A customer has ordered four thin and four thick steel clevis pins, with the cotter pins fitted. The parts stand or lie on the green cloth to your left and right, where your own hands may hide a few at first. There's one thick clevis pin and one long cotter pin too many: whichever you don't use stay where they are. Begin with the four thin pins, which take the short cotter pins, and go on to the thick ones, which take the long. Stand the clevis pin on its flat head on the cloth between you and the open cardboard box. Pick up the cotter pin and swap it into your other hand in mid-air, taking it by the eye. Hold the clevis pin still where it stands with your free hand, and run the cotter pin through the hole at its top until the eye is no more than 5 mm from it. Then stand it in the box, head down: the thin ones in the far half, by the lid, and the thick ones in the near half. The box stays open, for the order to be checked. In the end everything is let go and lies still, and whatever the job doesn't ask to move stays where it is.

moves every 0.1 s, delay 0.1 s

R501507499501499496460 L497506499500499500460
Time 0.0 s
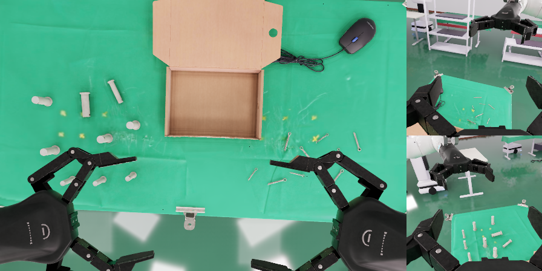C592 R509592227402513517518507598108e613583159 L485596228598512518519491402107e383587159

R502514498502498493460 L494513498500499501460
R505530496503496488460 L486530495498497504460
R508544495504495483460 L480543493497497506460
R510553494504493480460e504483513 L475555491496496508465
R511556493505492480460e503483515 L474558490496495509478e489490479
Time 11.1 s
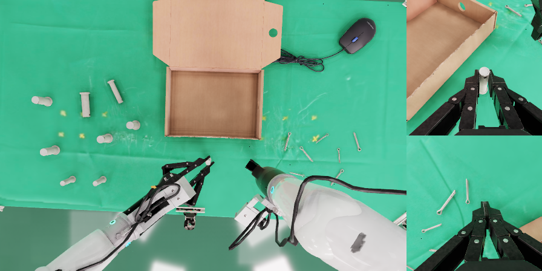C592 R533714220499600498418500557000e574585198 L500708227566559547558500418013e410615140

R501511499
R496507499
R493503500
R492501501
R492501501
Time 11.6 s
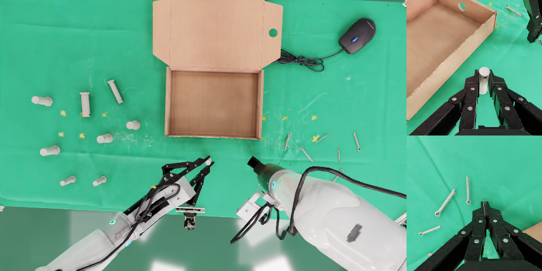C592 R534717221499600498419500558000e573587197 L500708227566559547558500418013e410615140

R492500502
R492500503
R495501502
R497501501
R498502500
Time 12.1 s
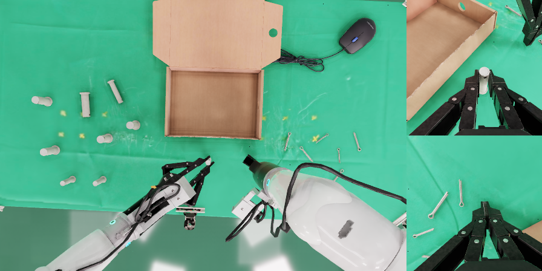C592 R531717222499600498419500558000e571587198 L500708227566559547558500418013e410615140

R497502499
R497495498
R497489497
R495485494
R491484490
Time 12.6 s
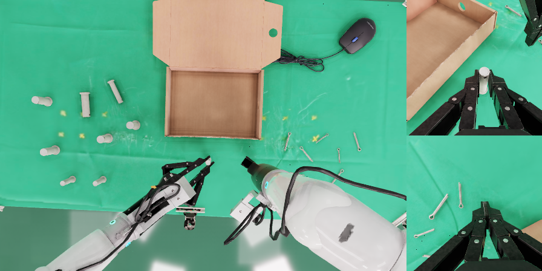C592 R530715220498600497419500558000e571586198 L500708227566559547558500418013e410615140

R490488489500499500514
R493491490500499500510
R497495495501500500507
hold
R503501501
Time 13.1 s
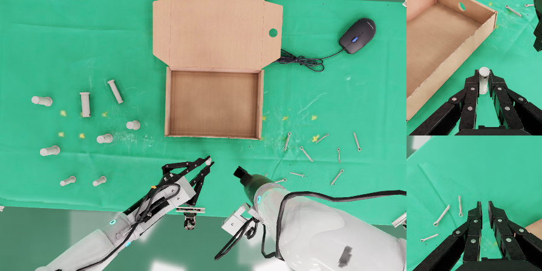C592 R525709216497600498419499558010e572585199 L500708227566559547558500418013e410615140

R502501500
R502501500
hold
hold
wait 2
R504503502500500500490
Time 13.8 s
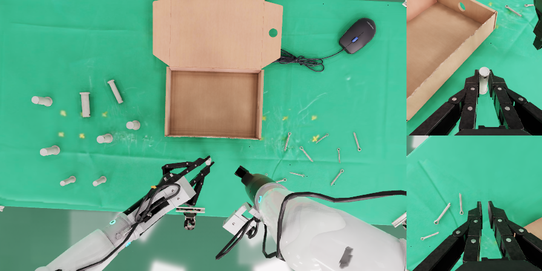C592 R526710216498600498419499558010e572585199 L500708227566559547558500418013e410615140

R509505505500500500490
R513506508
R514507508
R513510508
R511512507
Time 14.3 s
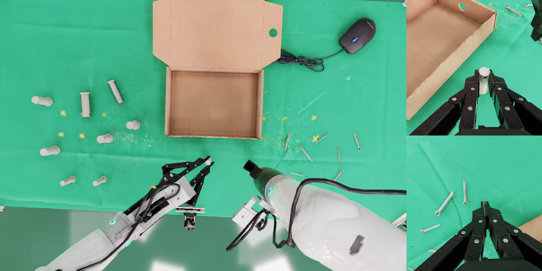C592 R532713220498600499418500557000e574585198 L500708227566559547558500418013e410615140

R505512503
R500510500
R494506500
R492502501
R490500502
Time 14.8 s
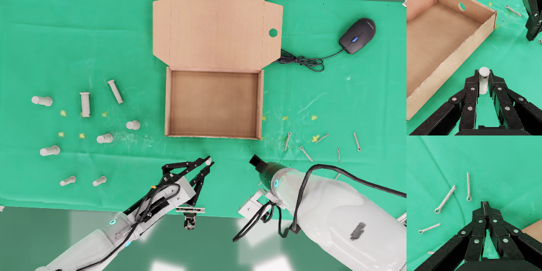C592 R535717222499600498419500558000e573587197 L500708227566559547558500418013e410615140

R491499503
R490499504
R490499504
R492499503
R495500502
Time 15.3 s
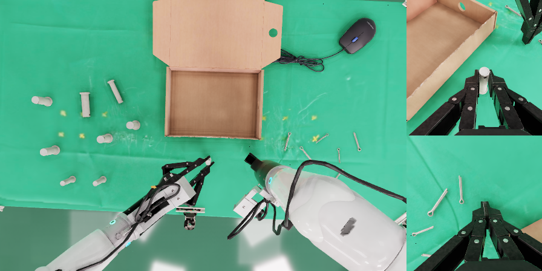C592 R532718222499600498419500558000e571587198 L500708227566559547558500418013e410615140

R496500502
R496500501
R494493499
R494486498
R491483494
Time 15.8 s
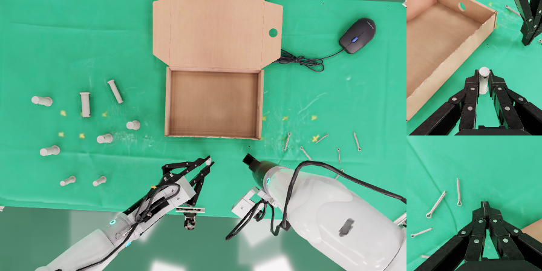C592 R531716222498600498419500558000e571587198 L500708227566559547558500418013e410615140

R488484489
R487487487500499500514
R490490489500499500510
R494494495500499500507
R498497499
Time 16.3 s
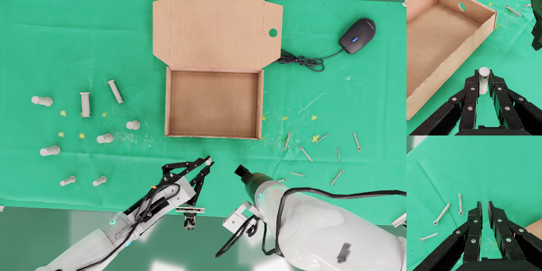C592 R526710216498600498419500558010e571585199 L500708227566559547558500418013e410615140

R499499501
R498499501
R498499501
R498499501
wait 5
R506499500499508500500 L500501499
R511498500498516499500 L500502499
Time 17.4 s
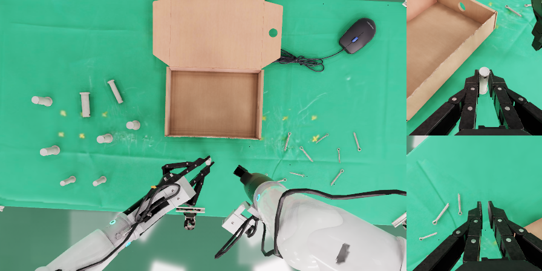C592 R525710216498600497419500559010e572585199 L500708227566559547558501418013e410615140

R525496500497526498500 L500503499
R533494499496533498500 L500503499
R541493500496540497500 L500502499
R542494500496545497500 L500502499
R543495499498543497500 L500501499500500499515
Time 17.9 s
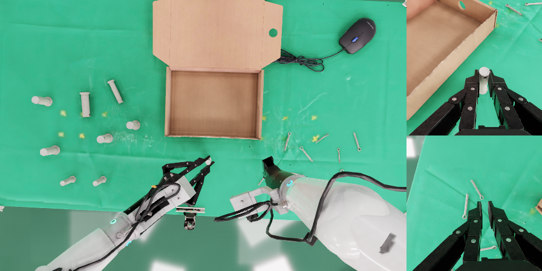C592 R538706217498600493465506593010e579583197 L500709228566559547558501418013e411616140

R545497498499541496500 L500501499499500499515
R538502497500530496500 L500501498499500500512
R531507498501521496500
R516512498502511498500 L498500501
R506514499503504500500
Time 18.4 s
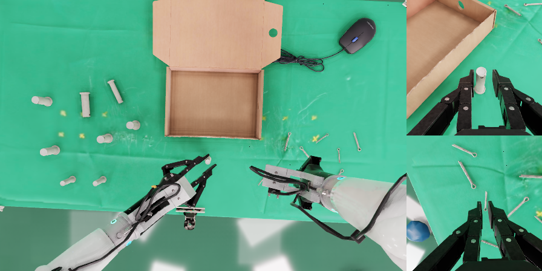C592 R555707217499600494521506598010e590583191 L501709227566559546557500418026e411616140

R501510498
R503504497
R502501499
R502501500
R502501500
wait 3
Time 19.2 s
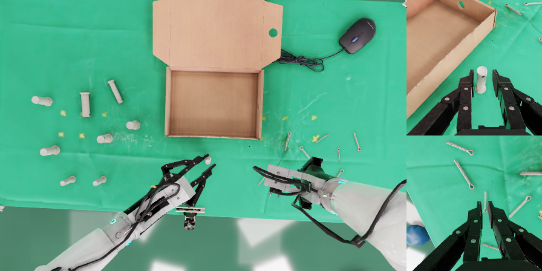C592 R555710217499600496523504597010e591585188 L500709227566559546557500418026e411616140

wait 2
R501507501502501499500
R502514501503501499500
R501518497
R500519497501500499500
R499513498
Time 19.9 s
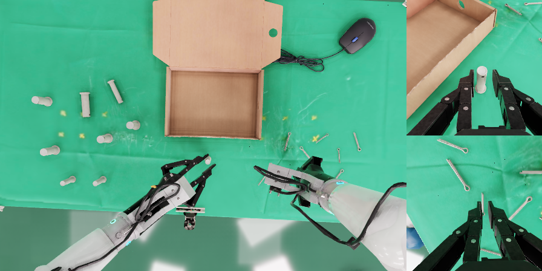C592 R557715218500600499525501597010e591587186 L500709227566559546557500418026e411616140

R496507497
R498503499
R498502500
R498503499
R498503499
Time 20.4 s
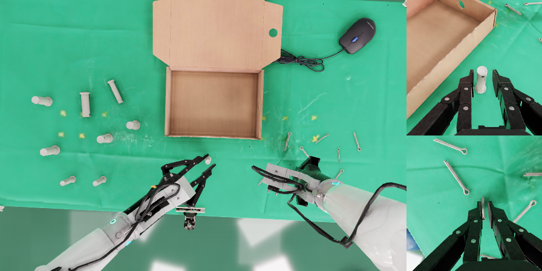C592 R557718217501600500525500597009e590589186 L500709227566559546557500418026e411616140

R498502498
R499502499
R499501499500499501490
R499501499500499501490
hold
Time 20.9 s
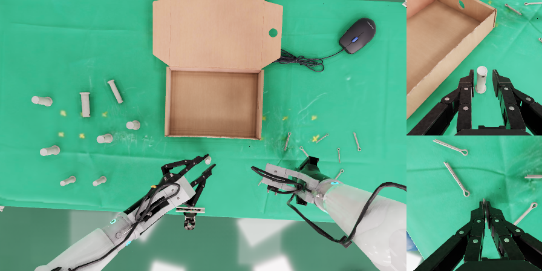C592 R556719217500600500524500597003e590589186 L500709227566559546557500418026e411616139

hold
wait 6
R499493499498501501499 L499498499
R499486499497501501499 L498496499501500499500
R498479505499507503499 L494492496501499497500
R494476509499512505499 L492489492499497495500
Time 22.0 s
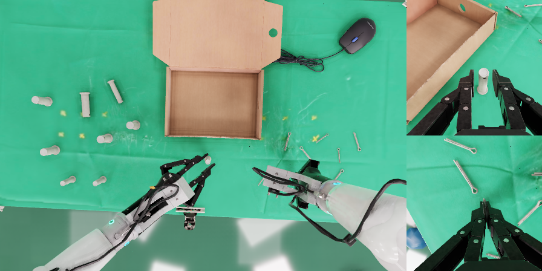C592 R555716215498600496526504596002e591588186 L499707228567557548557501418026e410615138

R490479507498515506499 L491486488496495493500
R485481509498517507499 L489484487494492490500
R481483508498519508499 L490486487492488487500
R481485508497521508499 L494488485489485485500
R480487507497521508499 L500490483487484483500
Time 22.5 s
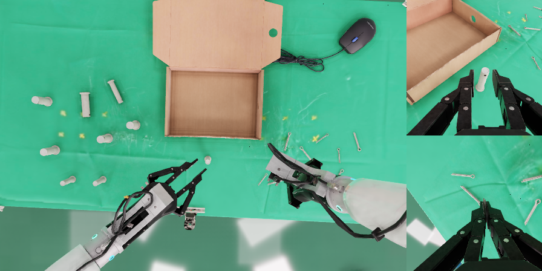C592 R547707217484598494553514584002e595585185 L494699225568550554568484428026e409614128

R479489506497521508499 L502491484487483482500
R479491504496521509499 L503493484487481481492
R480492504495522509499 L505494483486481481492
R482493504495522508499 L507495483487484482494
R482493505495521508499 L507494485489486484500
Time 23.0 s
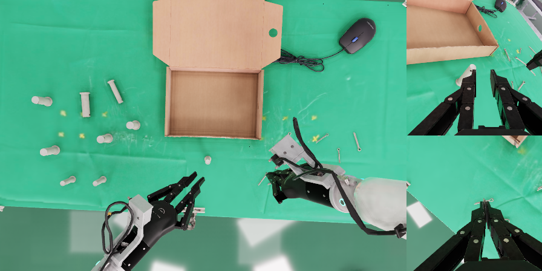C592 R535702218466594496578530555002e597586182 L494694218564541565575449458019e417614113

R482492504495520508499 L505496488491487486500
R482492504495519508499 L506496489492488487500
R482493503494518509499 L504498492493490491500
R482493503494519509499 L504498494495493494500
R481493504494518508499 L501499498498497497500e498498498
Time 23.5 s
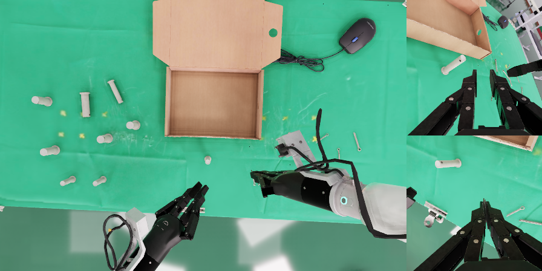C592 R525698220451587500586547521002e600589176 L496692214559538572568430481018e425613104

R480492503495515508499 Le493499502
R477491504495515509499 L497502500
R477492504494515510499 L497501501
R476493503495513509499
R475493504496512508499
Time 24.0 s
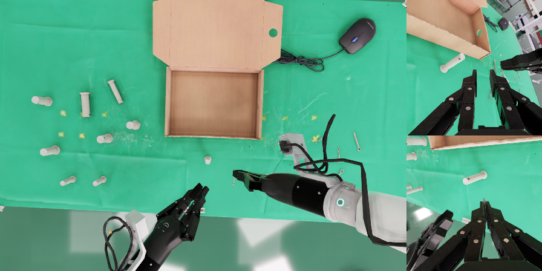C592 R513694221439579507579561490002e601592170 L497692213558538572568428483018e425613104

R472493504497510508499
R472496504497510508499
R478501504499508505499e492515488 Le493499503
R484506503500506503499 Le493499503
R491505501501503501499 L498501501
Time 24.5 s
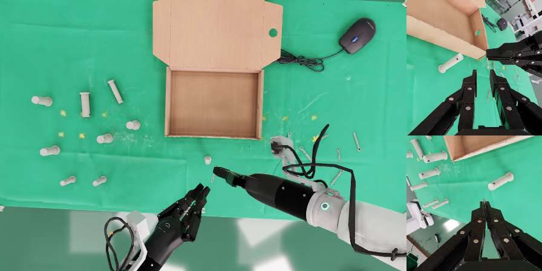C592 R502693223432572515568569474002e599597165 L497692213558537572567428483018e424613104

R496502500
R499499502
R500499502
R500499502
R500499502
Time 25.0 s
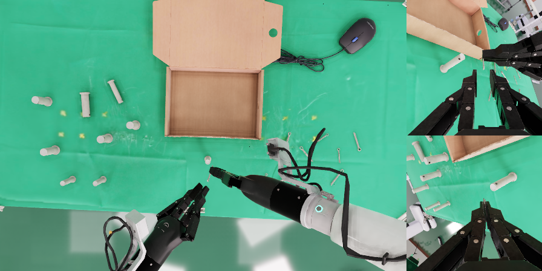C592 R500694223432572516567569473002e598599163 L497692214558537572567428483018e423612105

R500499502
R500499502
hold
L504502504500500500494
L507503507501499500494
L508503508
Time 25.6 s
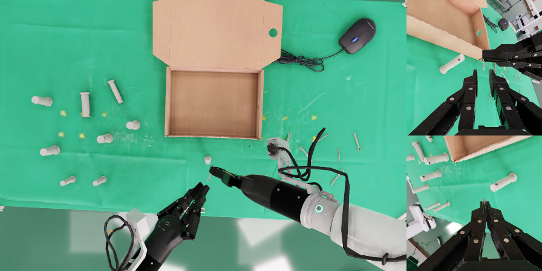C592 R500694223432572516567569473002e598599164 L497692214558537572568428483015e423613105

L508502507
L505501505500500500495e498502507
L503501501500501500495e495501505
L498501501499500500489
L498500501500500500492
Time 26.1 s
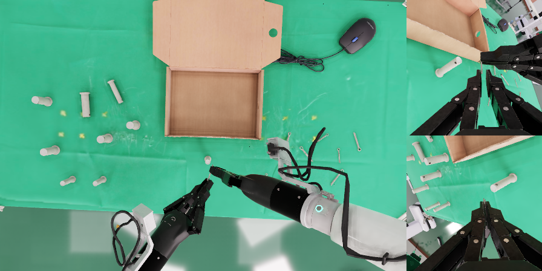C592 R500694223432572516567569473002e598599164 L500693217558537573568428483005e425614108

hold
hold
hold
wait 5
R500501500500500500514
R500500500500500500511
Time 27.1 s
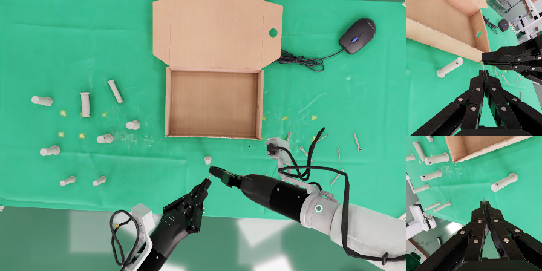C592 R500693223432572516567569473003e598599164 L499693217558537573568428483001e425614108

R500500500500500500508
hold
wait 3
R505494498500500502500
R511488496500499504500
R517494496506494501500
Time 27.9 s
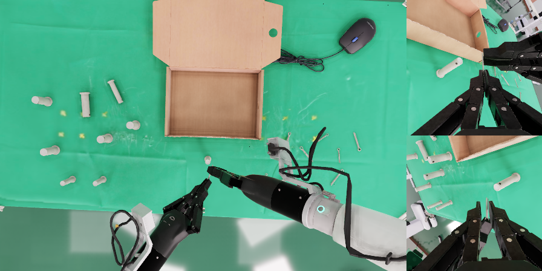C592 R501691223431570516566571475012e598599163 L500693217558537573567428483001e424614108

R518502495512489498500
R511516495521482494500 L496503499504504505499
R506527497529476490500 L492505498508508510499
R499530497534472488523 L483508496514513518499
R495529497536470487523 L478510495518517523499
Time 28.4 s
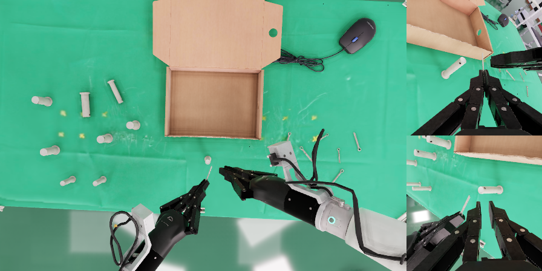C592 R507697223432570521573563527015e599601157 L497695216560537571573438471001e422614109

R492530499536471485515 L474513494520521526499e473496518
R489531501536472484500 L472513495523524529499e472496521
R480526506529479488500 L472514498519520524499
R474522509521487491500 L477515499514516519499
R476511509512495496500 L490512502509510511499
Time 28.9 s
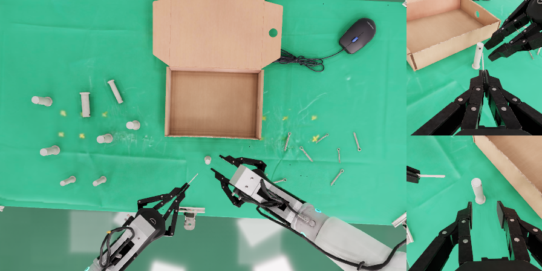C592 R503712226437570533553508584034e591609150 L486702213566543562572490431001e413613116

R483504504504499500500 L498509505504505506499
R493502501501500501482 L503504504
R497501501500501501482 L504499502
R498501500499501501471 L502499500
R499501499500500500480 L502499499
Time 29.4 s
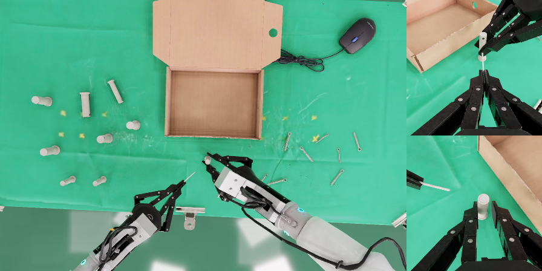C592 R498714228437568537551500586016e585612148 L484705214566546560567500426001e412614120

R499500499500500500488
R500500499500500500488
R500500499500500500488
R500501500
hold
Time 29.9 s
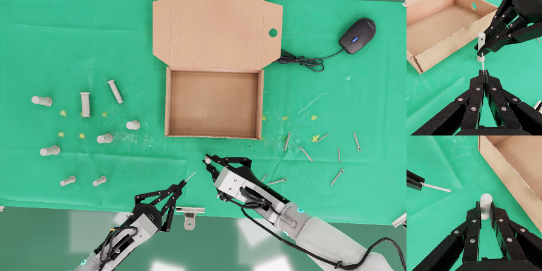C592 R497714228437568537551500586012e585612148 L484705214566545560567500426002e412614120

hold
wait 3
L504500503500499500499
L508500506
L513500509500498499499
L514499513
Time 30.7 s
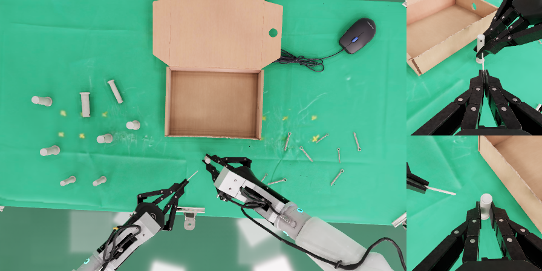C592 R497714228437568537551500586012e585612148 L486705215565546560568500427002e413614120

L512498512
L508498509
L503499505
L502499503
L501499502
